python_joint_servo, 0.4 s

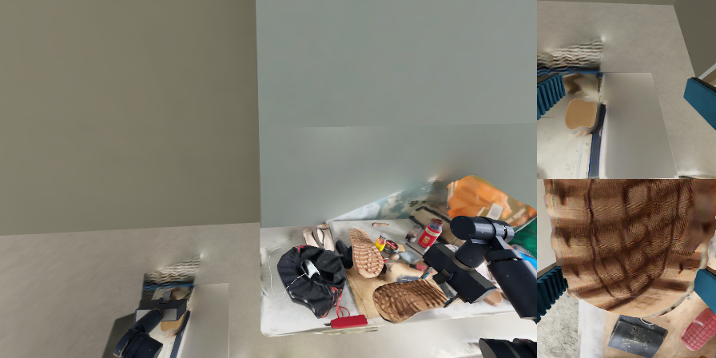R joints 140 -68 81 60 28 -110 76, 492 -596 70, -2 10 -99, 98 21 0, 85. L joints -83 -98 95 -69 29 17 -26, 572 415 -137, 74 0 -68, 2 -100 3, 91. Torso joints 423. Base. Camera 145 1 758, 85 0 -53, 0 -100 0
right.servo_j([2.440, -1.183, 1.413, 1.042, 0.494, -1.918, 1.321])
right.gripper.move(0.085)
left.servo_j([-1.450, -1.707, 1.653, -1.213, 0.508, 0.302, -0.460])
left.gripper.move(0.091)
torso.move(0.423)
base.move(0.000, 0.000, 0.000)

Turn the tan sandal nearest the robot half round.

right.servo_j([2.441, -1.183, 1.427, 1.029, 0.486, -1.916, 1.384])
right.gripper.move(0.045)
